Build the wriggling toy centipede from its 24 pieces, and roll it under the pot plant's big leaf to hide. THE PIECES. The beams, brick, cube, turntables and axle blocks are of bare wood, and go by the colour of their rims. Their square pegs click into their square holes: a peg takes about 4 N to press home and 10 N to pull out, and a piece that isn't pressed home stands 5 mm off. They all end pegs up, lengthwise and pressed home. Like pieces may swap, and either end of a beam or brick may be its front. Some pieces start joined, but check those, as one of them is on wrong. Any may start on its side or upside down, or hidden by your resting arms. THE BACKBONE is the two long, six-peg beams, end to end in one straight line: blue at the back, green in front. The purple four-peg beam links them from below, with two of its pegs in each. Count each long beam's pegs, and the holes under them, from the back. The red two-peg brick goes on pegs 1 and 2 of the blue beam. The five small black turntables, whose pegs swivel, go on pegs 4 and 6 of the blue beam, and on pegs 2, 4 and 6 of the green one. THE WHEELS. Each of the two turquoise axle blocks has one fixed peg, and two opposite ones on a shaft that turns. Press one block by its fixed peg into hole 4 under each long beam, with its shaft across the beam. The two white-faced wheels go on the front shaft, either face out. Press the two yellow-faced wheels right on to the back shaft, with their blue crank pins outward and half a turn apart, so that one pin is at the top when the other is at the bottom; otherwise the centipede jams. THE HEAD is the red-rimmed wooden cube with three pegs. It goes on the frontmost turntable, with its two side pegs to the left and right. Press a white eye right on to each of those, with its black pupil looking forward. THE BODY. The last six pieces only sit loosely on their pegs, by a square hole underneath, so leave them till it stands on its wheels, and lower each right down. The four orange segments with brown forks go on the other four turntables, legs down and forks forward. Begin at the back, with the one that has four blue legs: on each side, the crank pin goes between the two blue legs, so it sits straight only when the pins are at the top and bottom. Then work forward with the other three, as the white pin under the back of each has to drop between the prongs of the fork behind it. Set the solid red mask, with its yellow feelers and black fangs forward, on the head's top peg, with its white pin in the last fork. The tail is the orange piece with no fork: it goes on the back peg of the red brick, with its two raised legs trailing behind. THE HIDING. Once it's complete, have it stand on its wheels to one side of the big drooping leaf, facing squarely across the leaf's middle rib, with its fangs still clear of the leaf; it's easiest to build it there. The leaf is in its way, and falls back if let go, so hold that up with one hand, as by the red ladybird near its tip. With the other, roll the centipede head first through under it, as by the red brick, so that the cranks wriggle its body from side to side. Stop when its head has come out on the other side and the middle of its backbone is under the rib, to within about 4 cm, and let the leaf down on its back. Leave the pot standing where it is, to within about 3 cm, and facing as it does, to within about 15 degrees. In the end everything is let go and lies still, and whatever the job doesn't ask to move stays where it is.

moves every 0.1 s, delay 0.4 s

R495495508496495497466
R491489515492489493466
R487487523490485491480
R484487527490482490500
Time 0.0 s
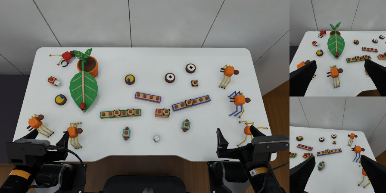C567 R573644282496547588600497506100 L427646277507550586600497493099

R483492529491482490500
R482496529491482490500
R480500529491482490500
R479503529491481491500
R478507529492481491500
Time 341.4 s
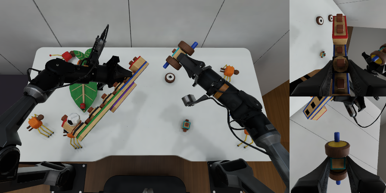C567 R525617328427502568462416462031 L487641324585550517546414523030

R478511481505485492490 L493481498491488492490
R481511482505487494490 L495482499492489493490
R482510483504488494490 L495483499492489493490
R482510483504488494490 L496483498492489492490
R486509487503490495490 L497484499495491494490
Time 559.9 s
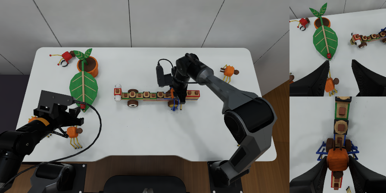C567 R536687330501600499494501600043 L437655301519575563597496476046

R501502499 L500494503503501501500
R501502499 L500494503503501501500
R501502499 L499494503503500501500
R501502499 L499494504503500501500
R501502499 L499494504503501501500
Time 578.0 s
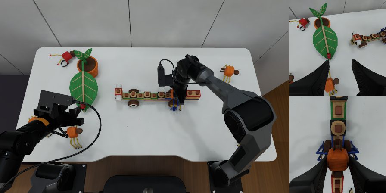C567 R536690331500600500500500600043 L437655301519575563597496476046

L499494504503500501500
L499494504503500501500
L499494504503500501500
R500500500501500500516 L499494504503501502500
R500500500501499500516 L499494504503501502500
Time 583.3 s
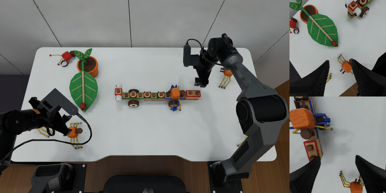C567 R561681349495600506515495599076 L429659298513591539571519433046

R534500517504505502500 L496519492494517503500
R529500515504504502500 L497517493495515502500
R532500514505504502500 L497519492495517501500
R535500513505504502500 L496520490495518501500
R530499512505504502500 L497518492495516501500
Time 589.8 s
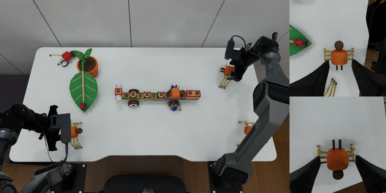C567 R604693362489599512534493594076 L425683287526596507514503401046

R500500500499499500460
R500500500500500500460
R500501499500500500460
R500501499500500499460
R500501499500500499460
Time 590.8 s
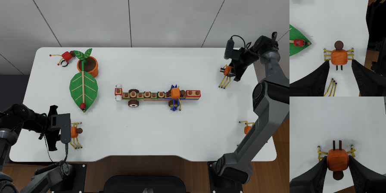C567 R603693362489599511534493594043 L425683287526596507514503401046

hold
hold
hold
hold
R497486500
R494471501
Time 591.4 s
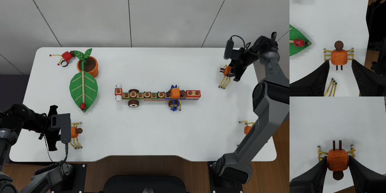C567 R603693362489599511534493594043 L425683287526596507514503401046

R480456509505499499490
R468444517510498498490
R456442521513497498490
R449445519512497499490
R452455512510497500490
R457463507508498500490
R461467505507498500490
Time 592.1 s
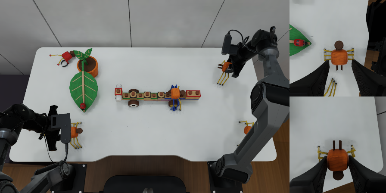C567 R594681365490598515531488594043 L425683287526596507514503401046

R475476503505499500490
R474478501505499501490
R471477500505499501490
R465475498505498502490
R472480499504498501490
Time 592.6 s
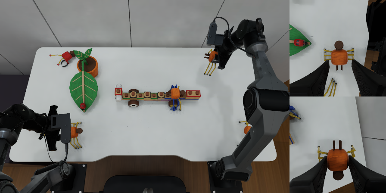C567 R575669367489597522526481595043 L425683287526596507514503401046

R471482496503498502490
R469483493503499502490
R464482491503498502490
R472484494503498502490
R472486492502498502490
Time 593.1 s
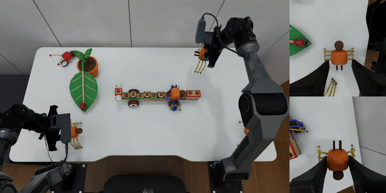C567 R563664366487596525523478595043 L425683287526596507514503401046

R470487489502498502490
R465487485501498502490
R472488489
R473490487501498502490
R472492484500498501490
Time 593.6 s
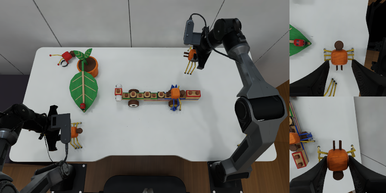C567 R550661362485596525520478595043 L425683287526596507514503401046

R467493480500498501490
R475492486
R476495483499498501490
R476498480498498501490
R473501475497498501490
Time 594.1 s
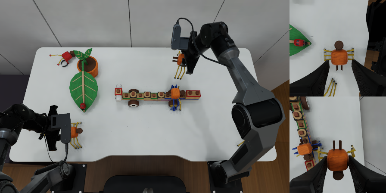C567 R537660354483596522516480597043 L425683287526596507514503401046

R479499481
R482502480498498500490
R483506477497498499490
R481511471495497498490
R485506480497498499490
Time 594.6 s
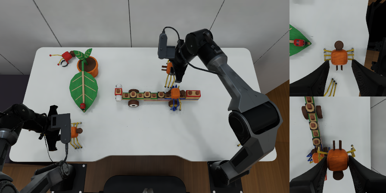C567 R526662344483597517512485598043 L425683287526596507514503401046

R490511486498499499490
R495515490499500500490
R496518492499500500490
R495511496
R496508501
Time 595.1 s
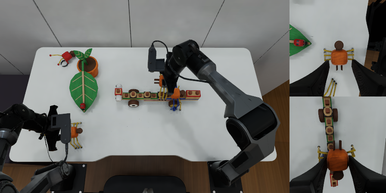C567 R520668334486599508507493599043 L425683287526596507514503401046

R496508504
R497509505
R497508505
R497508505
R497508505
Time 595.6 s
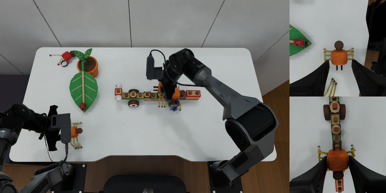C567 R520675330488599506507495600043 L425683287526596507514503401046

R497508505
R497507505
R497505505
R497502505
R497500505
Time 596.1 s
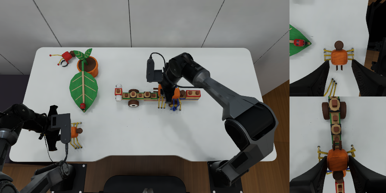C567 R520679330487599507507494600043 L425683287526596507514503401046

R497499505
R497499505
R498499504
R498498504
R498498504
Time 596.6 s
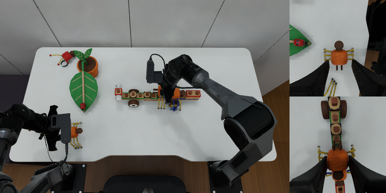C567 R520681330487599507507494600043 L425683287526596507514503401046

R498498504
R498498504
R498498504
R498498503
R499498503
R499497503
R499498502
R499498502
R499498502
R499498502
R499498502
R499498502
R499498501
R499498501
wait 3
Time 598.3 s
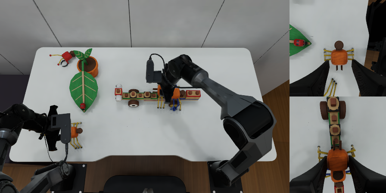C567 R520681331487599508507493600043 L425683287526596507514503401046

hold
R500503500
R500506499
R500509499
R500511498499499500490
R501510497
R502511496
R502511497
R502509497
R502507497
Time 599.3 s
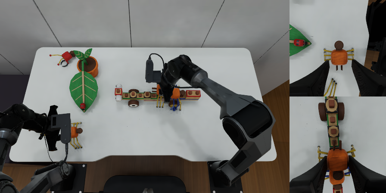C567 R519682332486599508506492600043 L425683287526596507514503401046

R503505497
R503505497
R503505497
R503504497
R503504497
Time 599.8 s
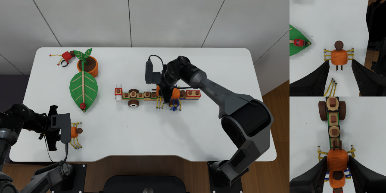C567 R519684332485599508506493600043 L425683287526596507514503401046

R503504497
R503504497
R502504497
R502503498
R501502499
R501502499
R501502499
R501502499
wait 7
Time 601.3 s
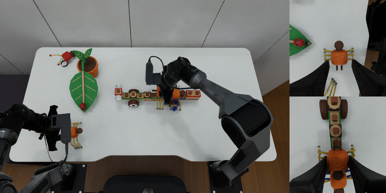C567 R519685331486599507506494600043 L425683287526596507514503401046

R501502501
R502504501499501500490
R502503501
R501502500
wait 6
R499501500
hold
R499502500
R499502500
R499503500
R499503499
R500503499
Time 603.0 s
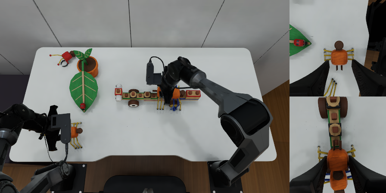C567 R520687331486599507507494600043 L425683287526596507514503401046

R500503500
R499503500
R499503500
R500503500
R500503500
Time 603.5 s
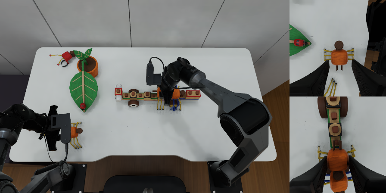C567 R520688331486599507507494600043 L425683287526596507514503401046

R500505499
R500507499
R500507499
R500506498
R501504498499499499490
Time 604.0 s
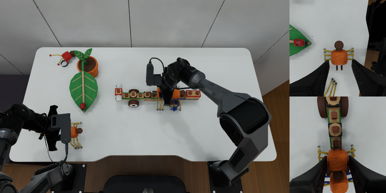C567 R520689331486599507507494600043 L425683287526596507514503401046

R501504498
R501504498
R500503499
R500502499500499500490
R500500500
R499500500
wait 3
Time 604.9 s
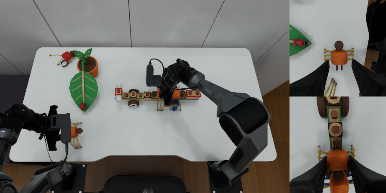C567 R520690331486599507506494600043 L425683287526596507514503401046

hold
R500500500500500500516
R500500500500500500516
R499500500500500500514
hold
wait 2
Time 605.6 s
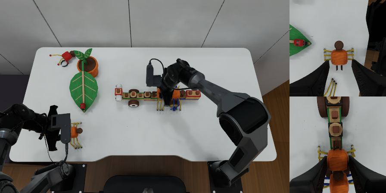C567 R520690331486599507506494600057 L425683287526596507514503401046

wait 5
L501508500499500500530
L502515500498500499530
L502516500498499500517
L503515501
L504513502
L504511502
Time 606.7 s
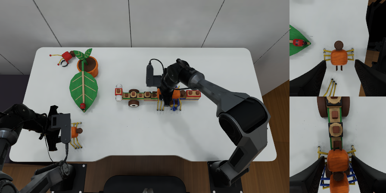C567 R520690331486599507506494600058 L425685287526596505514502401074

L503507502
L503507501
L503507501
L503509501
L504509501
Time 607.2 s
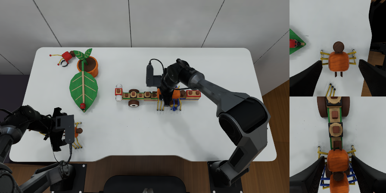C567 R520690331486599507506494600058 L425690287526597505515501401076

L503506501
L502503501
hold
hold
hold
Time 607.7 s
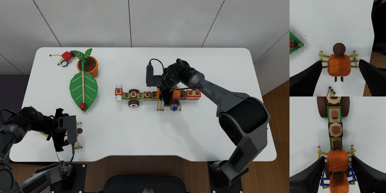C567 R520690331486599507506494600058 L426693287526597505516501401076

L501500500501501499460
L501500500500501499460
L501500500500501500460
L500500500500500500460
L500500499500500500460
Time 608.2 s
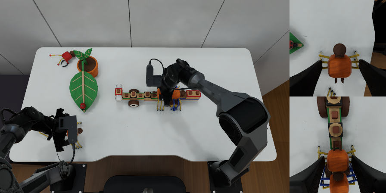C567 R520690331486599507506494600058 L426693288526596505515501401062

L500500500500500500460
hold
hold
hold
hold
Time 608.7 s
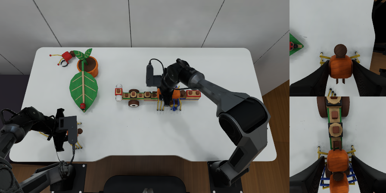C567 R520690331486599507506494600058 L427693288526596505514501401043

R503486500 L500493500
R506472499500501500500 L500486500
R517467500499509500500 L501478501
R528469502498517500500 L500471503
R536476504497523500500 L500467508
R538480504497525500500 L500466512501501501490
R537483503497525500500 L501466516
R537485501497525500500 L502467518502501502490
R537488499497525499500 L503470522503501503490
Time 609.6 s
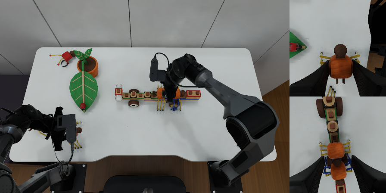C567 R526680332486599507520496598058 L428686288528596504514500401043

R538490497497524499500 L503474525504500503490
R538493495496524499500 L504477527505500503490
R538494494496524499500 L505479528505499502490
R537495493496525499500 L507480529504499502490
R536496492496525499500 L508481529504499502490
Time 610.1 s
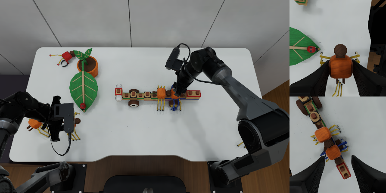C567 R539673335487599510553498585058 L429675297526596507513504401043

R535497491495525499500 L510481528504499502490
R535498490495525499500 L511482528504500501490
R534499488496525500500 L513482528504500501490
R534499488496525500500 L515483527504500501490
R533499487496524500500 L517483526503499500490
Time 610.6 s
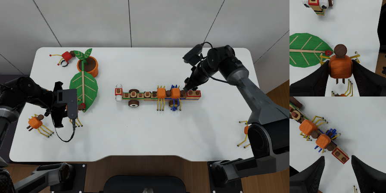C567 R552669335490599510578502562058 L433668308525596513513510401043

R532500487496524499500 L518484526503499500490
R531501486496525499500 L520485525503499500490
R531501486497525500500 L522486524503500500490
R531501486497525500500 L523487523503500500490
R530502485497525500500 L524487523503500500490
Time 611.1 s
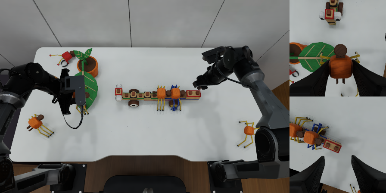C567 R564668332492599509595505532058 L440663319525595516512513402043

R528503485497525500500 L525488521503500499490
R528503483497525500500 L526488520503500499490
R527503483496524500500 L527489519
R527504482496524500500 L529490519502500499490
R526505481496525500500 L529491517
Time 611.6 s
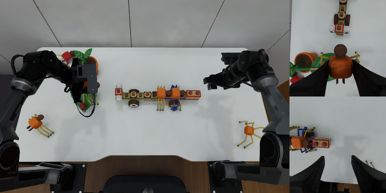C567 R576667329494599510600506497058 L450660328527595517511515402043

R525505480497525500500 L530492515502500499490
R524505479496525500500 L530493513
R523505479496525501500 L531494512502500499490
R522506478496525501500 L531495511501500499490
R522506477496524501500 L531495509501501499490
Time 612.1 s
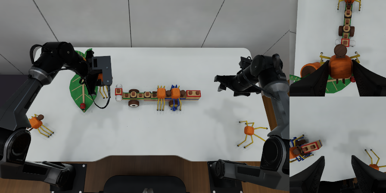C567 R586668324496600509593507463058 L463659334529594517510515402043

R520507476496524501500 L532496508
R519507476496524501500 L532497507501500499490
R518508475496525501500 L532499505501500499490
R517508475496525500500 L531500504501500499490
R516508476496525500500 L531501503500501499490
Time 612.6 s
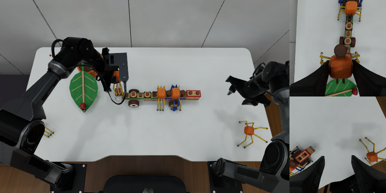C567 R595669318497600507574507434058 L476661337530594515507513401043

R516509476496525500500 L532501503
R516509476497525500500 L531502502500501499490
R516510476497525500500 L531504499
R515510477498525500500 L529506498500501500490
R514511477498524500500 L528508496499501500490
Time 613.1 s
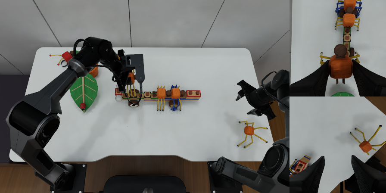C567 R601671310497600504547505412058 L489665338531595511505510401043

R513511477498524500500 L525510496499501501490
R512511478498523500500 L522511495499500501490
R509509483498517499500 L515505497500500501490
R508509484498515499500 L510505499500500501490
R507509485498514499500 L506504501
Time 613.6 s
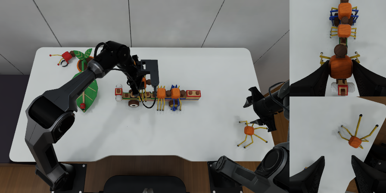C567 R607674302497600503514503401058 L501672335529595505502505400043

R507509484498514500500 L504504500501500501490
R505508487498511500500 L504502501
R504508488498509499500 L503502502
R503508489498509499500 L502501503
R503508488498509499500 L501501504
